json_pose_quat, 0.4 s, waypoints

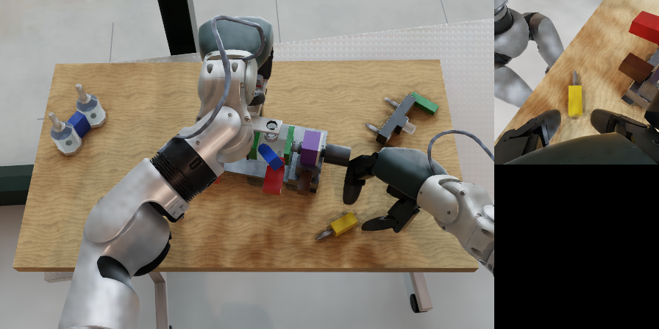R 287 -123 112, -33 61 -72, 88 48 1, 31, tips -26 59 124, -25 97 122, -53 37 50. L 413 7 225, -1 -28 -96, 97 -24 6, 20, tips 17 67 118, 20 95 116, 49 35 46. Camera 1 3 803, 46 3 -89, 1 -100 -3
{"right": {"position": [0.287, -0.123, 0.112], "rotation": [0.323, -0.472, -0.797, -0.195], "gripper": 0.031, "thumb": [-0.026, 0.059, 0.124], "index": [-0.025, 0.097, 0.122], "middle": [-0.053, 0.037, 0.050]}, "left": {"position": [0.413, 0.007, 0.225], "rotation": [0.108, 0.780, 0.609, -0.093], "gripper": 0.020, "thumb": [0.017, 0.067, 0.118], "index": [0.020, 0.095, 0.116], "middle": [0.049, 0.035, 0.046]}}

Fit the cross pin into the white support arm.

{"right": {"position": [0.280, -0.112, 0.104], "rotation": [0.326, -0.468, -0.798, -0.195], "gripper": 0.027, "thumb": [-0.027, 0.058, 0.124]}, "left": {"position": [0.413, 0.006, 0.226], "rotation": [0.112, 0.781, 0.608, -0.092], "gripper": 0.000, "thumb": [0.017, 0.066, 0.118], "index": [0.020, 0.096, 0.116]}}
